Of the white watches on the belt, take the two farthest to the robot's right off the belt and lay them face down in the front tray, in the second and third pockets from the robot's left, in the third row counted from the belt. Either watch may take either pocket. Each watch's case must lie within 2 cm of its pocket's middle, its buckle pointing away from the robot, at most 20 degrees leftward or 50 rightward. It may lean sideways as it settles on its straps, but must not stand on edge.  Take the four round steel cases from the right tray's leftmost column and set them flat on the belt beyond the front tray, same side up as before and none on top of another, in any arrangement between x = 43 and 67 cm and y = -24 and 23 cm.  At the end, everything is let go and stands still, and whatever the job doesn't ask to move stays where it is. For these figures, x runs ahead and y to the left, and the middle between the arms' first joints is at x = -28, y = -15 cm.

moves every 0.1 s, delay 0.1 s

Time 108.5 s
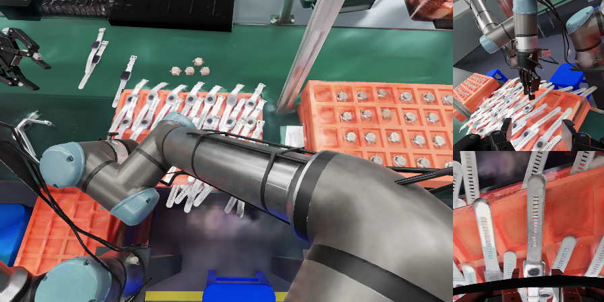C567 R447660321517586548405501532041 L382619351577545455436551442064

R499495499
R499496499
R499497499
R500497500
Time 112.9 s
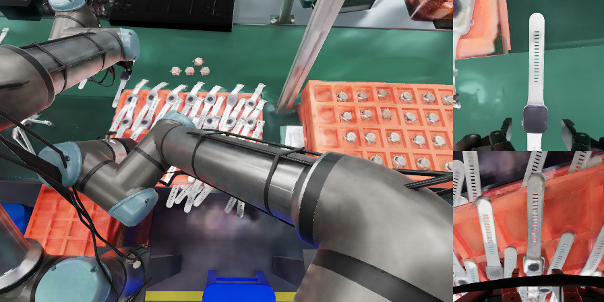C567 R447658321517586549405500532042 L399676408502599514401500514064

hold
L501504501500500500486
L501509503500499500486
L501512505500499500486
L501516505
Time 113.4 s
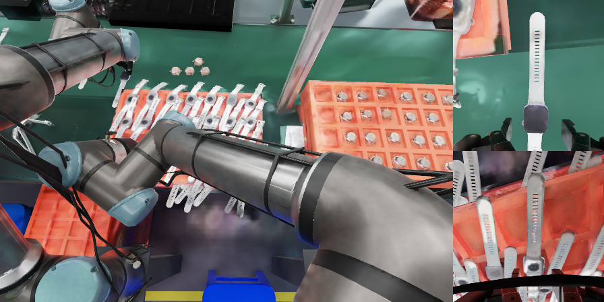C567 R447658321517586549405500532042 L399676408502599514401500514058

L501517505
L500516504
L500513503
L500511502
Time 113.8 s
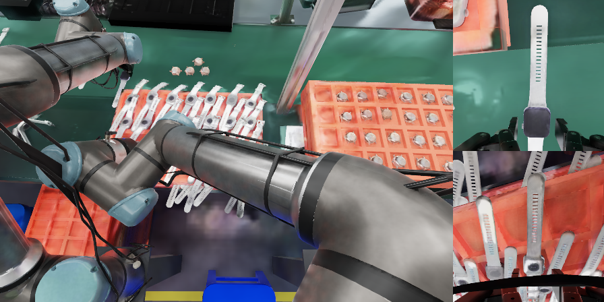C567 R447658321517586549405500532042 L399680409502599514401500513050

L500509501
L500508500
L500506500
L499505500
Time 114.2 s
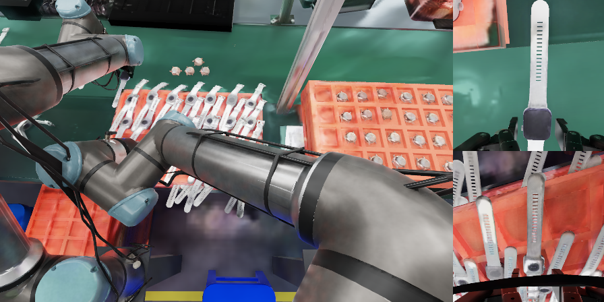C567 R447658321517586549405500532042 L400682409502599514401500513050

L499504500499499501460
L499503500499499501460
L500502500499499500460
hold
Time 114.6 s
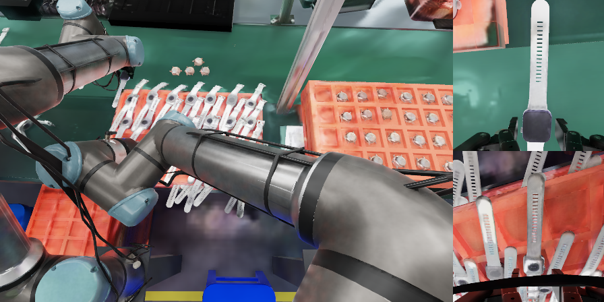C567 R447658321517586549405500532042 L399683409502599514401500513043

L500501500500500500474
L500500500500500500475
L500498500500500500475
L500496500
L500492500
L500487500
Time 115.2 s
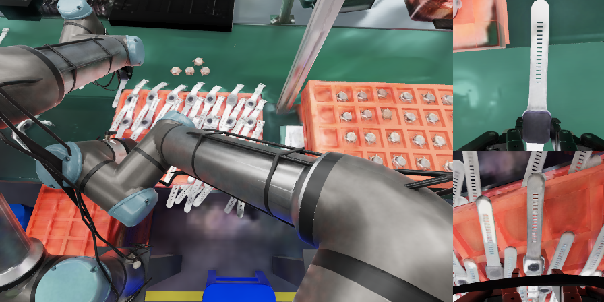C567 R447658321517586549405500532042 L399683409502599513401500512035

L500481500
L500477501
L500474501
L500473501
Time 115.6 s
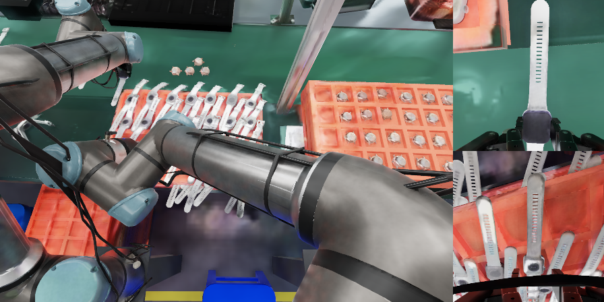C567 R447658321517586549405500532042 L399680409502599513401500512035

L500472501
L500472500
L500475500
L500481500
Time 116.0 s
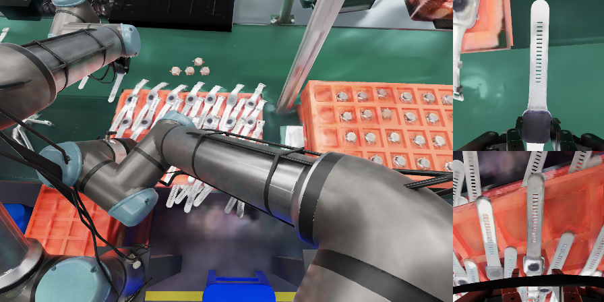C567 R447658321517586549405500532042 L399674409502599513401500512035

L500487500
L500491500
L500494500
L500496501
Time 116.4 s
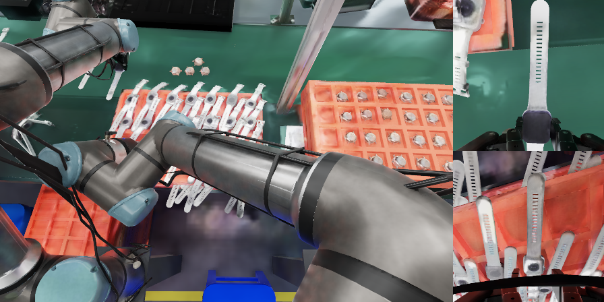C567 R447658321517586549405500532042 L399671409502599513401500512035

L500498501
hold
hold
hold
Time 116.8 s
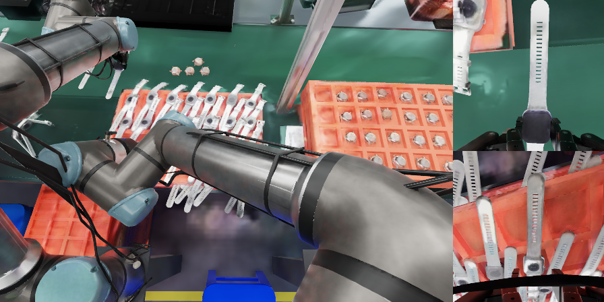C567 R447658321517586549405500532042 L399670409502599513401500512035

hold
L499501499
L497501495498500499490
L494502489494499498490
L489501482490499496490
L485500475486498494490
L482498467483497491490
L479495459479496489490
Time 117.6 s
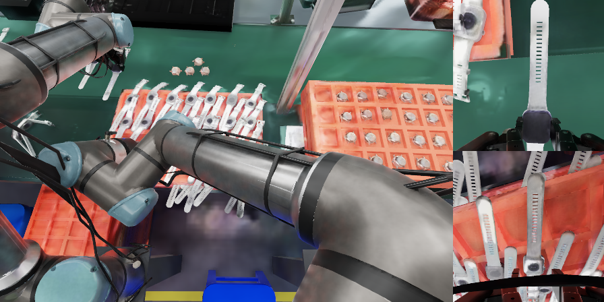C567 R447658321517586549405500532042 L397670406504600507401504511035

L477490452477494487490
L477484445474493485490
L477477440472491483490
L478470436471490482490
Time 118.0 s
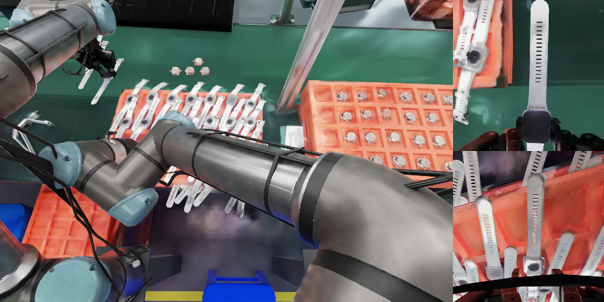C567 R447658321517586549405500532042 L392667395515598489401516505035

L480462434471488480490
L482454433471487479490
L484447434471486478490
L486440436472485477490
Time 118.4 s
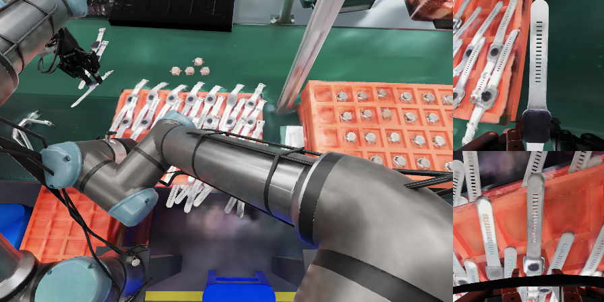C567 R447658321517586549405500532042 L387659379532589469405531491035

L488436440473484477490
L490432444474483478490
L491431450476483479490
L493432456478483480490
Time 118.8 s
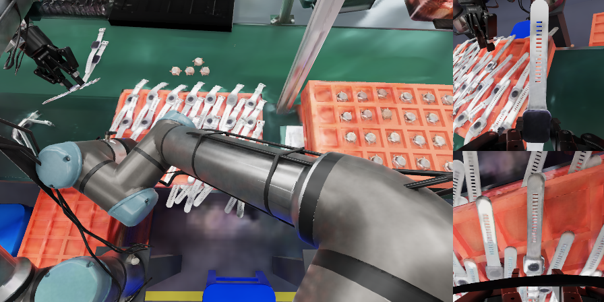C567 R447658321517586549405500532042 L384644365553573456415544471035

L494436462480484482490
L495442469483485484490
L495449475485487486490
L496458481488489489490
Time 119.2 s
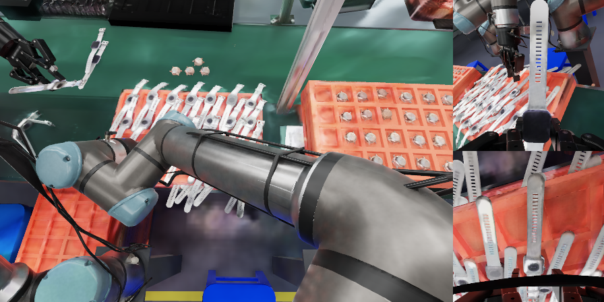C567 R446658321517586549405500532042 L383629355569555453427550453035

L497469487491492492490
L498481492494495495490
L499489495497497497490
L499495497
